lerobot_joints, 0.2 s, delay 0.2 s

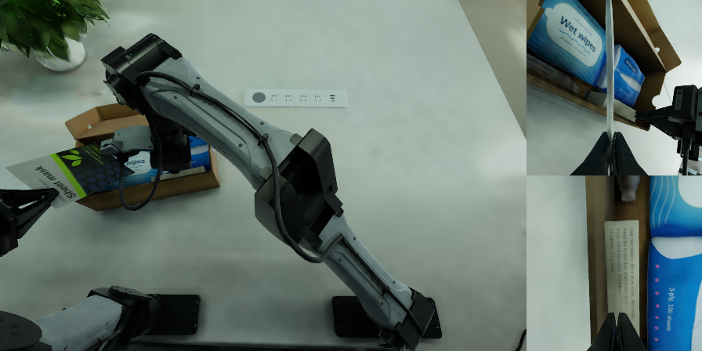R joints 52 148 151 -89 -16 -50, 275 192 107, -18 23 -96, 97 22 -13, 4. L joints 70 78 59 -81 51 23, 186 360 188, 69 -36 -63, 46 -45 77, 4. Camera 59 -2 572, 39 2 -92, 1 -100 -1
{"right_j1.pos": 51.7, "right_j2.pos": 147.9, "right_j3.pos": 150.8, "right_j4.pos": -88.9, "right_j5.pos": -16.5, "right_j6.pos": -49.8, "right_grip.pos": 4, "left_j1.pos": 69.9, "left_j2.pos": 77.7, "left_j3.pos": 59.3, "left_j4.pos": -81.0, "left_j5.pos": 50.8, "left_j6.pos": 22.8, "left_grip.pos": 4}

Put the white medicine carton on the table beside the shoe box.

{"right_j1.pos": 52.0, "right_j2.pos": 147.7, "right_j3.pos": 149.6, "right_j4.pos": -89.2, "right_j5.pos": -15.2, "right_j6.pos": -49.5, "right_grip.pos": 4, "left_j1.pos": 69.9, "left_j2.pos": 77.7, "left_j3.pos": 59.2, "left_j4.pos": -81.0, "left_j5.pos": 50.8, "left_j6.pos": 22.8, "left_grip.pos": 0}
